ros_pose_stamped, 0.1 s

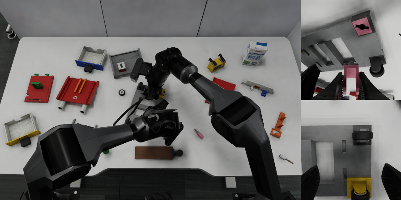R 405 23 59, 7 25 -97, 97 -26 0, 75. L 274 39 93, 40 29 -87, -76 63 -14, 16. Camera -14 16 840, 43 1 -90, 2 -100 0
right_pose: {position: {x: 0.4048, y: 0.0230, z: 0.0588}, orientation: {x: -0.785, y: -0.605, z: -0.105, w: 0.079}}
right_gripper: {position: 0.0750}
left_pose: {position: {x: 0.2741, y: 0.0386, z: 0.0927}, orientation: {x: -0.427, y: 0.868, z: 0.043, w: 0.250}}
left_gripper: {position: 0.0160}

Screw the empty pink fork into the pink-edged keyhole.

right_pose: {position: {x: 0.4048, y: 0.0233, z: 0.0586}, orientation: {x: -0.785, y: -0.605, z: -0.105, w: 0.078}}
right_gripper: {position: 0.0755}
left_pose: {position: {x: 0.2632, y: 0.0302, z: 0.0741}, orientation: {x: -0.394, y: 0.883, z: 0.073, w: 0.244}}
left_gripper: {position: 0.0000}
